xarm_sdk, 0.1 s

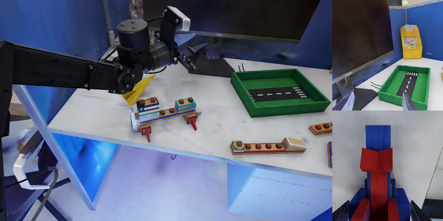R 254 -649 39, 2 -26 -97, -100 -6 0, 66. L 454 -82 285, 52 -85 9, -84 -52 -14, 53. Camera -57 8 536, 71 -2 -71, 0 -100 3
right.set_servo_cartesian([254.4, -649.1, 39.2, -179.7, -15.0, -86.7])
right.set_gripper_position(636)
left.set_servo_cartesian([454.5, -82.4, 285.2, -55.6, -80.5, 177.2])
left.set_gripper_position(514)

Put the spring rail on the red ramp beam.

right.set_servo_cartesian([254.4, -648.8, 37.7, -179.8, -15.2, -86.7])
right.set_gripper_position(241)
left.set_servo_cartesian([454.4, -82.5, 285.3, -55.1, -80.4, 176.7])
left.set_gripper_position(519)
